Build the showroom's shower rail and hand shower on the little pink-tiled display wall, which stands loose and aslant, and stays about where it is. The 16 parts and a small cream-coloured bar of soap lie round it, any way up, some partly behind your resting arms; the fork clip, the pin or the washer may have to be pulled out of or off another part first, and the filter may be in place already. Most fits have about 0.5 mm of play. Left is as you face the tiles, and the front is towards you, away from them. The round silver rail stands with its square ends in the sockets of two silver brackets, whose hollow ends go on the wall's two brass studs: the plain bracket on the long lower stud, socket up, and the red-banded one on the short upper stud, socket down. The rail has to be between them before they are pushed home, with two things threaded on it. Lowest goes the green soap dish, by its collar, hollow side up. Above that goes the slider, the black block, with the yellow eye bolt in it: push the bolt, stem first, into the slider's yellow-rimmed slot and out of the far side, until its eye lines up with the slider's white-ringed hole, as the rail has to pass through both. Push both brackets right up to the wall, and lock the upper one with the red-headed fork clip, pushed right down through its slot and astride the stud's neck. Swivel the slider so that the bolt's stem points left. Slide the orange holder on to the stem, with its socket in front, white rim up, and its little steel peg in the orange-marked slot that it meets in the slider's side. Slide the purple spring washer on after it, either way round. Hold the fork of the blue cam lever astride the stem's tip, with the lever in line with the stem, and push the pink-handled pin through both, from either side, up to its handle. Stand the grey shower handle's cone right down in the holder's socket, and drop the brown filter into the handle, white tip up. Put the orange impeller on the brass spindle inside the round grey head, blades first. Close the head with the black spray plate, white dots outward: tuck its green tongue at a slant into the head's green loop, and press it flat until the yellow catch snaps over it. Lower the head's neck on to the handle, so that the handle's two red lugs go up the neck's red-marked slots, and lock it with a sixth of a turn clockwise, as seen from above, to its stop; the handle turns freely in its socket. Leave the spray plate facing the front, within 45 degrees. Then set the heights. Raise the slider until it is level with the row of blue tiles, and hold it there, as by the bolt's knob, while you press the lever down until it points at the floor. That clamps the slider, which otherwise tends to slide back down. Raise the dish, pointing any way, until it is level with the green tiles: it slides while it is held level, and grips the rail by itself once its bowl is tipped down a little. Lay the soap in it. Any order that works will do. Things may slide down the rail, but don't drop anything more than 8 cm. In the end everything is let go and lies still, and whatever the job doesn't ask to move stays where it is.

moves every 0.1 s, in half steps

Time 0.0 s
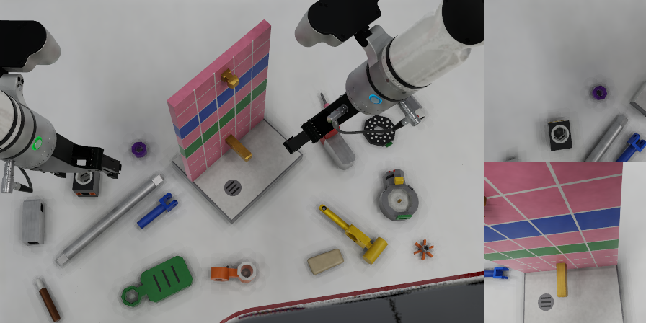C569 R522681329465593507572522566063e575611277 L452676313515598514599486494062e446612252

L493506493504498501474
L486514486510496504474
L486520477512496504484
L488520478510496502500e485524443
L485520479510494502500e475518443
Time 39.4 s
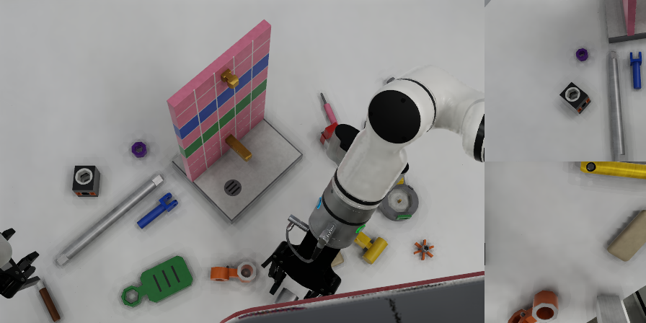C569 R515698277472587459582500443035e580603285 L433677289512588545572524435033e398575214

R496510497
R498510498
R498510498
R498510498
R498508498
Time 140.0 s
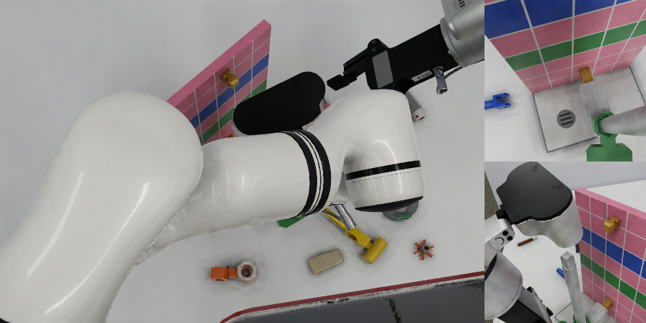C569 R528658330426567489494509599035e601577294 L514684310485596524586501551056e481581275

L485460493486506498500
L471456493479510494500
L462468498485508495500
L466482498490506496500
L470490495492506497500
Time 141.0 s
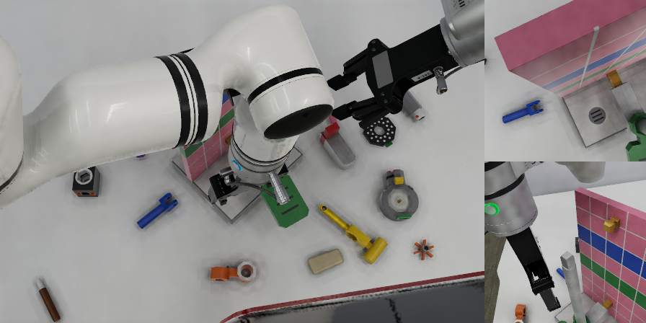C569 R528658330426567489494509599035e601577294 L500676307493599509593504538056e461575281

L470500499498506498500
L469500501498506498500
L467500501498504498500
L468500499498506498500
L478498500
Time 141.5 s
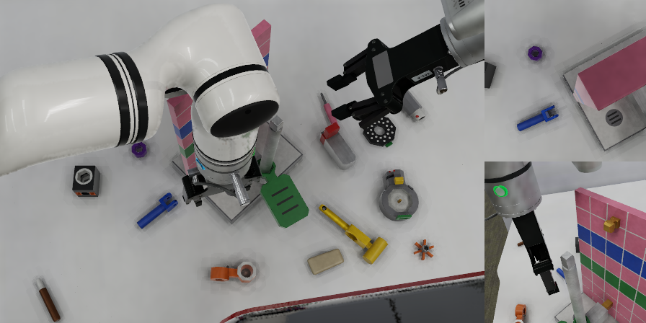C569 R528658330426567489494509599035e601577294 L493677307495600508595502532056e452574280

L478502500
L476504500502504498500
L467506501502506498500
L469504503502506498500
L469504501
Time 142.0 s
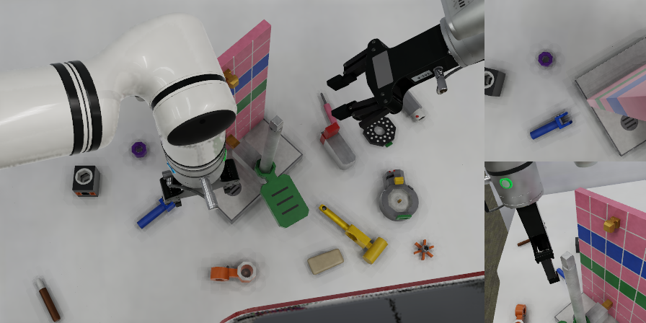C569 R528658330426567489494509599035e601577294 L487678307496600509596501528056e446574279

L469504501502504498500
L469506501502506498500
L473504502
L476504500502504500500
L474506500504506499500
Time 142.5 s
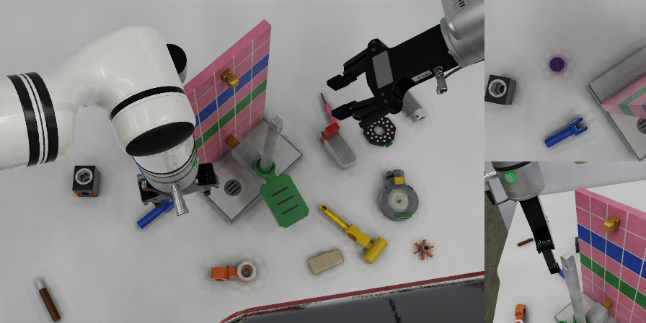C569 R528658330426567489494509599035e601577294 L481679307498599511597499524056e439574277

L469508501506504499500
L467508501506504501500
L469508501504504501500e469516481
L469508501504504499500e465518478
L468508499504504499500
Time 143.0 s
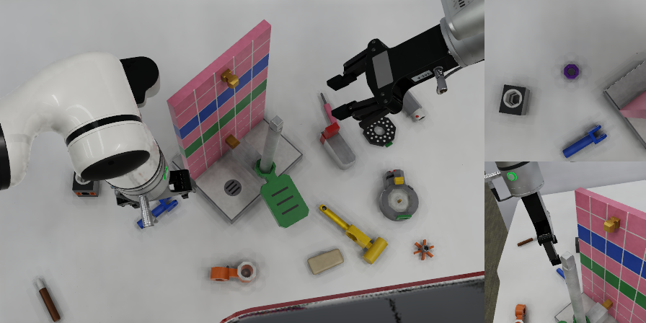C569 R528658330426567489494509599035e601577294 L473682307499599515598498520056e431576273

L476506500
L476506500506504501500
L474508500508504501500
L470508499508504501500
L471508501508504499500e468516472
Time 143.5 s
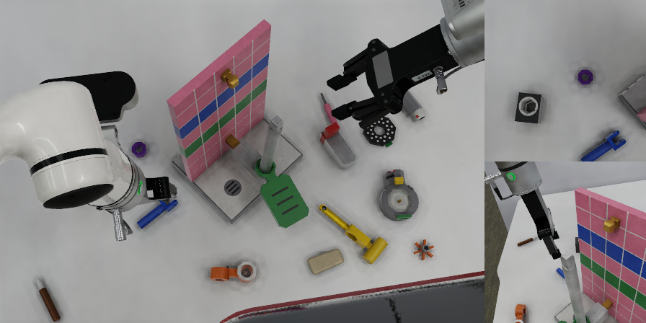C569 R528658330426567489494509599035e601577294 L467684307499598521599497515056e425577269

L469508501508504499500e467520468
L468510499508504501500
L470508499508504501500
L476506500506504501500
L476508500506504501500
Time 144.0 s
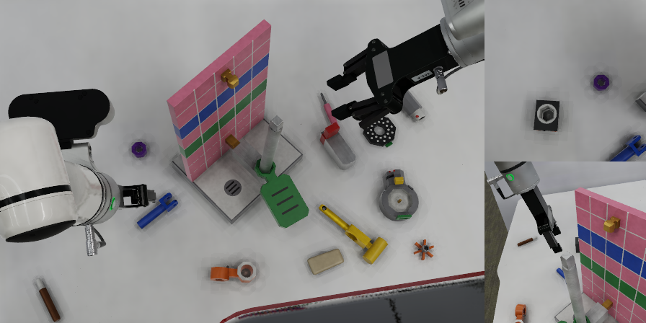C569 R528658330426567489494509599035e601577294 L460686307500596527599497511056e419580263

L474508500508504499500
L470510499510504502500e472520461
L470508499510504502500e474524459
L474510496508502501500
L476508498508502501500
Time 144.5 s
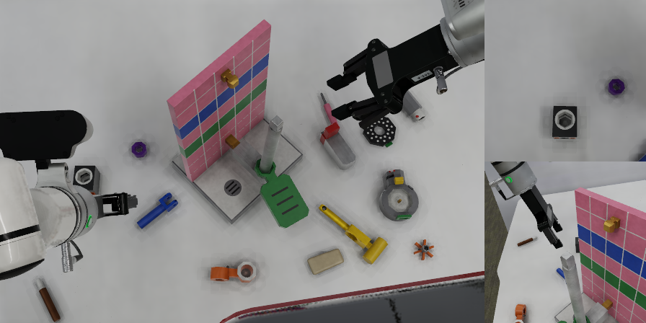C569 R528658330426567489494509599035e601577294 L454689307500594535600498507056e414584255

L478506500508504501500
L480506499508504499500
L482504499508502501500
L482504497506502501500
L486504500506502501500
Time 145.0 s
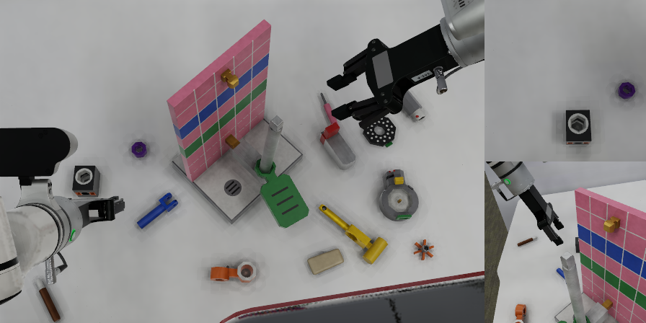C569 R528658330426567489494509599035e601577294 L450690307500591541600498504056e411586250

L484504499e491516472
L488502498504502501500e492516472
L490504496504500501500
L492504499504500501500
L494502499504502501500
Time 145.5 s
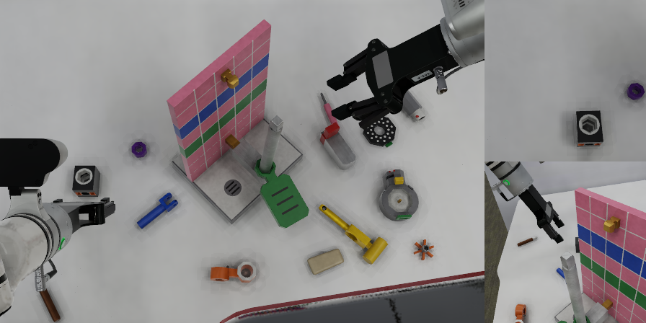C569 R528658330426567489494509599035e601577294 L447691307500589545600499503056e409589245

L494502499504502501500
L494502499
L494502499504500501500
L492500501
L494502499
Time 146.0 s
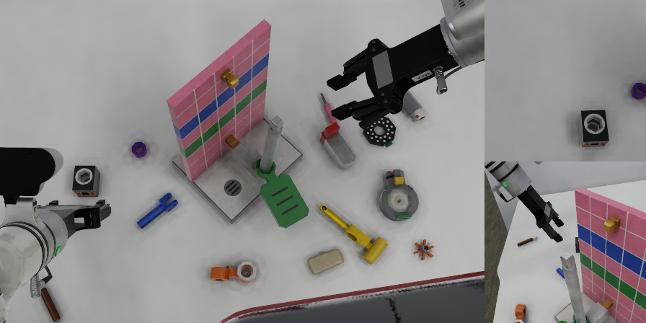C569 R528658330426567489494509599035e601577294 L445692306500588547600499502056e408590242

L498500502502500498500
L491500503
L491500503504500501500
L491498503
L494500499
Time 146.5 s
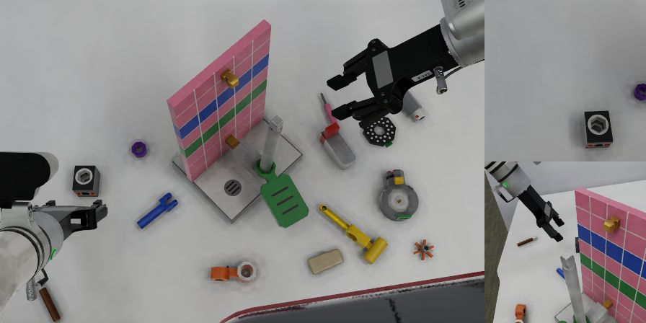C569 R528658330426567489494509599035e601577294 L444692306500587549600499501056e408590240

L496500501502502500500
L493500503
L490500500504500501500
L492500501e498506486
L496500499
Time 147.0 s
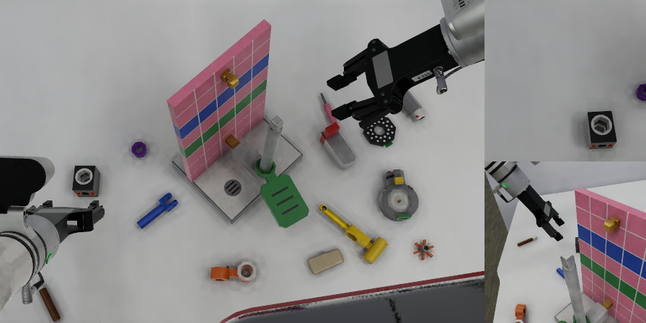C569 R528658330426567489494509599035e601577294 L443692306500586550600500500056e408591238

hold
hold
hold
hold
L500506510500500500486
L501514520500500500486
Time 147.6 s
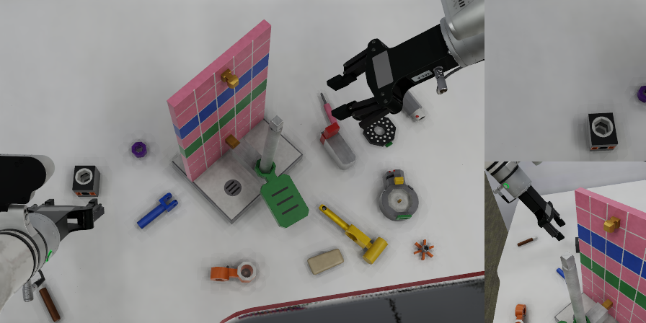C569 R528658330426567489494509599035e601577294 L443693308500586551600500501048e408591239

L502516527500500500491
L504516525
L502516523
L503514517
L504514515
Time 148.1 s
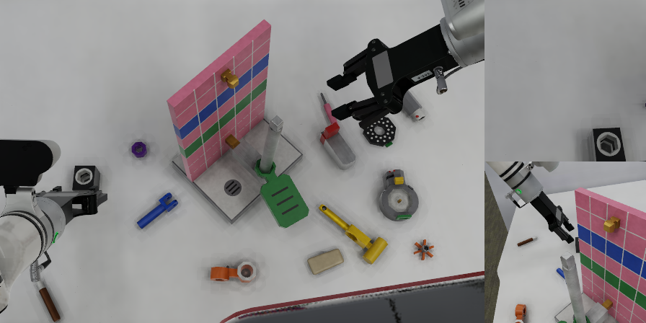C569 R528658330426567489494509599035e601577294 L443697313500586551600500501043e411593243

L504514515
L502514512
L502514512
L502514511
L502512511
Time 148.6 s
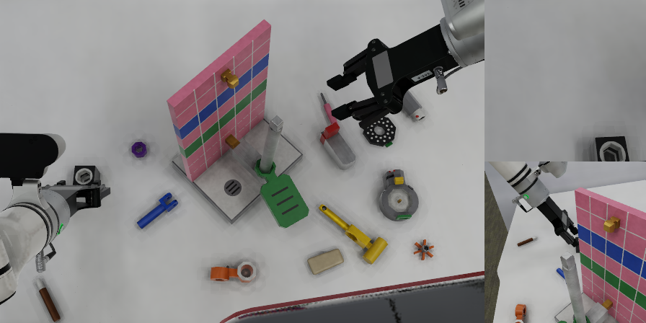C569 R528658330426567489494509599035e601577294 L443700317500586551600500501043e414595245

L503510509
L503508507
L503508505
L501510504
L501510504
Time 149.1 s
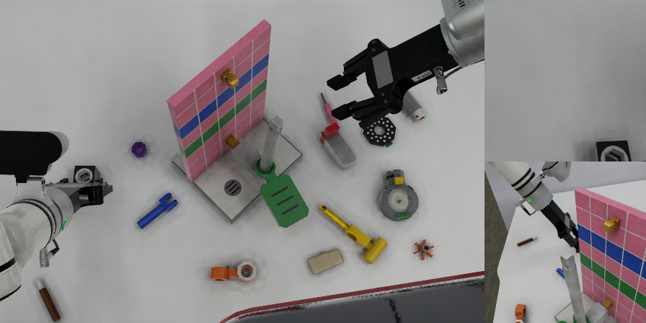C569 R528658330426567489494509599035e601577294 L443702318500586551600500501043e415596246

L501508504
L502506502
L502504502
L502504502
L501506504
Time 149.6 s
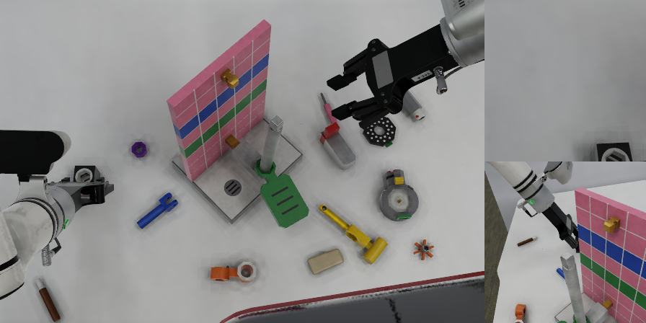C569 R528658330426567489494509599035e601577294 L443704319500586551600500501043e416597247

L502506502
L502504502
L502504502
L500504502
L502506502
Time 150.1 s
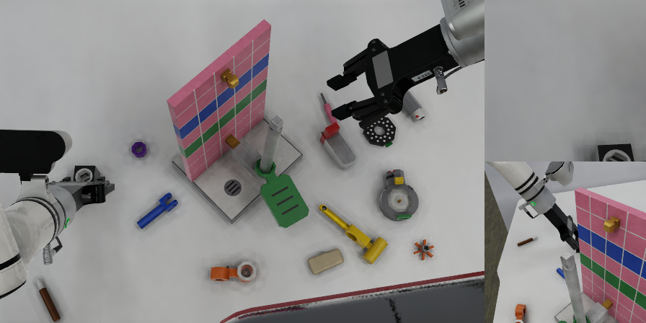C569 R528658330426567489494509599035e601577294 L443705319500586551600500501043e417597247

L502506502
L502504502
L502504502
L499504504
L502504502
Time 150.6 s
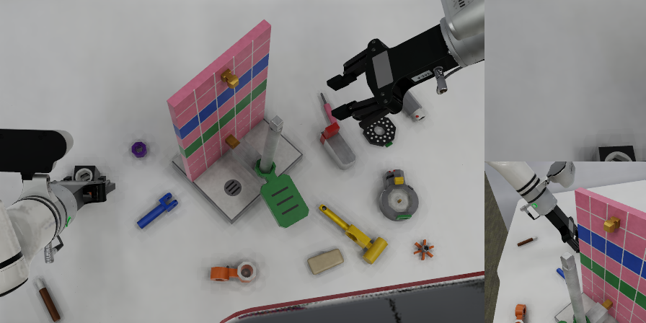C569 R528658330426567489494509599035e601577294 L443706320500586551600500501043e418598248

Le503508494
hold
L498502498
L496502497
hold
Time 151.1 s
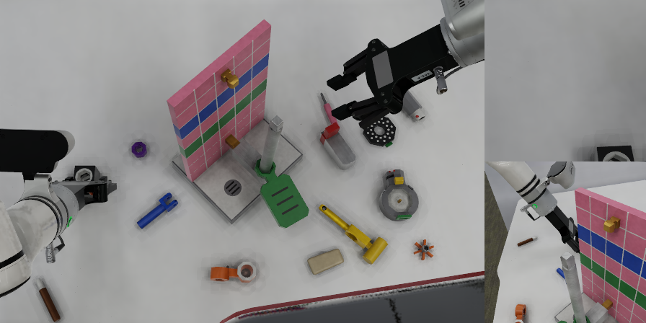C569 R528658330426567489494509599035e601577294 L443706320500586550600499501043e418599247

hold
L500500500500500502460
L500500500500500500460
L502500500500502500470
L502500500500500500471
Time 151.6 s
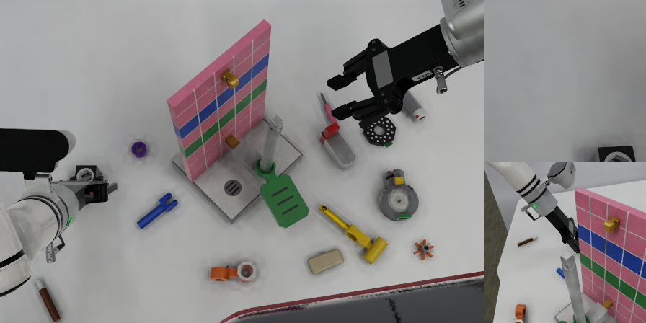C569 R528658330426567489494509599035e601577294 L443706320500586550600500500030e418599247

L498500500500500500471
hold
hold
hold
hold
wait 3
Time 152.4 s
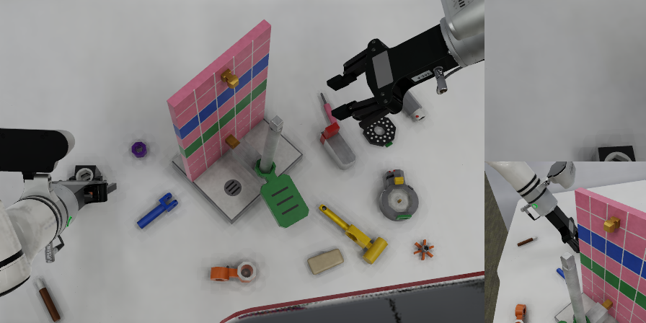C569 R528658330426567489494509599035e602576294 L443706320500586551600500500030e418598247

R506500491497502493515 L500488500
R509498483494506489515 L500476500
R513494482496506487510 L500470502
R512494490500506490500 L499476504
R514496488498506488500 L502476502
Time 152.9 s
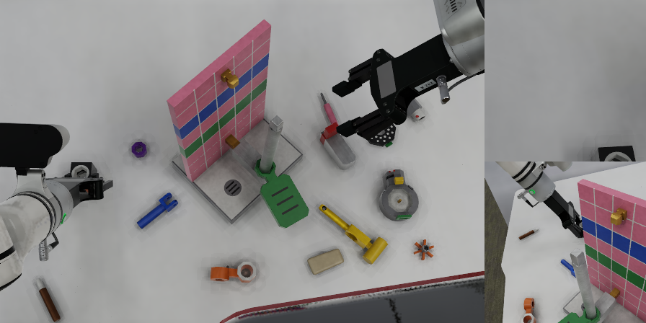C569 R530657325432573490500514599050e606570293 L443701319500587550600500500030e415595247

R517500483495508483500 L504472499
R515498482496508485500 L504472501
R510498488500506490500e515482492 L505474497500502500490
R510500491499504492500e513492492 L509472493
R510502491499504492500 L512472492500504498490
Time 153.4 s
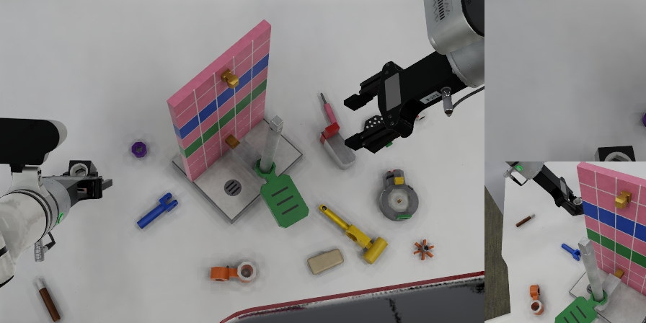C569 R532658321440579491508518598050e609564292 L445695318501587550600499499030e412592246

R510502489497506491500 L510472491
R508502491497504493500 L508472491
R508502491499504494500 L510472489500502498490
R508502491499504492500 L510472489
R507502493499504492500e507498495 L508474491500504498490
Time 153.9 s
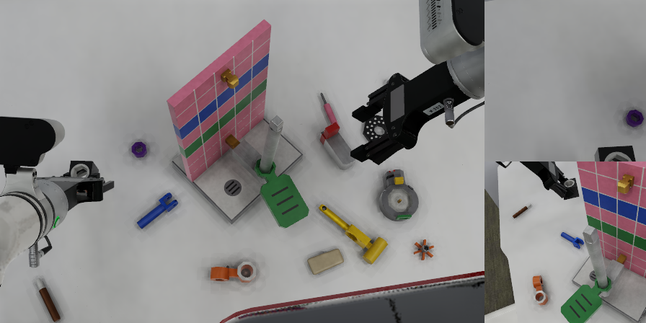C569 R534658318445583492514519597050e609560292 L447688315504587550600498496030e409588245

R505502495499504494500e509504493 L512474492
R508506489499502494500 L512472492500504498490
R508506487499502494500 L513472492
R505502493499504494500 L511472494500504498490
R505502493499504494500 L513472494
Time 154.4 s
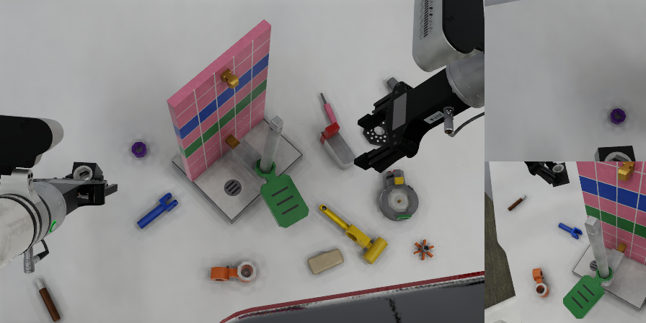C569 R536659316449586492519520596050e610559291 L450682312507587549600496493030e406583245

R505502497e507504497 L509478497500504498490
R505502497501502496500e509508495 L512478498
R506508489499504494500 L515476496502504498490
R505508485497504493500 L519472495502506498490
R505504493499504494500 L513474494500506498490e494472509
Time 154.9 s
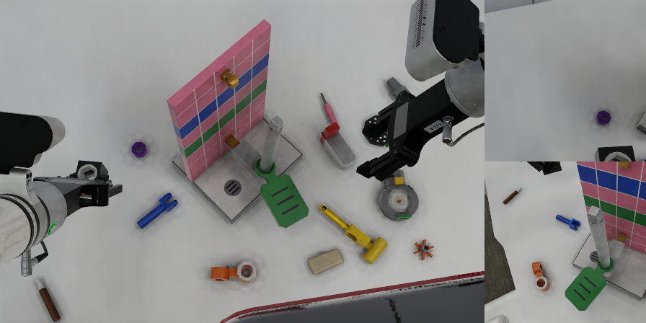C569 R537661314453588493523520595050e610559291 L453677310510587549599495490030e405580245

R505504495501504494500 L515472494e496470512
R505504493499502494500e505504497 L517470497500506498490
R507504493499502494500e505508497 L519472495500506498490
R506506491 L511480498
R504508488499502496500 L514480498502504498490
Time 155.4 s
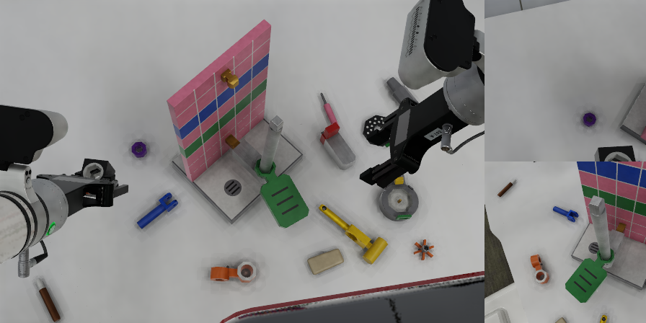C569 R538662312457590493527520594050e611559291 L456671309513586549599494486030e404574246

R505508493499506494500 L516478499502506498490
R505506493499504494500 L521474497500506498490
R505506493501504494500e504508499 L520474499500506498490
R505506493501504494500e507512497 L520472499502506498490
R506510487499502496500 L521474497502506498490
